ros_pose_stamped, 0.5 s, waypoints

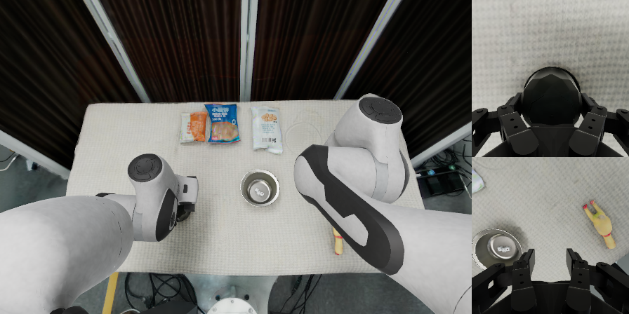R 460 -178 185, -8 4 -100, -55 -84 1, 41. L 390 222 48, 0 0 -100, -100 -9 0, 68. Camera 208 24 882, 41 3 -91, 10 -99 1
right_pose: {position: {x: 0.4602, y: -0.1775, z: 0.1852}, orientation: {x: -0.957, y: 0.287, z: 0.042, w: 0.006}}
right_gripper: {position: 0.0407}
left_pose: {position: {x: 0.3904, y: 0.2221, z: 0.0478}, orientation: {x: 0.739, y: -0.673, z: -0.001, w: 0.003}}
left_gripper: {position: 0.0679}

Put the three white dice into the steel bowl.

right_pose: {position: {x: 0.4602, y: -0.1774, z: 0.1853}, orientation: {x: -0.957, y: 0.287, z: 0.042, w: 0.007}}
right_gripper: {position: 0.0405}
left_pose: {position: {x: 0.3916, y: 0.2233, z: 0.0456}, orientation: {x: 0.739, y: -0.673, z: -0.004, w: 0.000}}
left_gripper: {position: 0.0848}
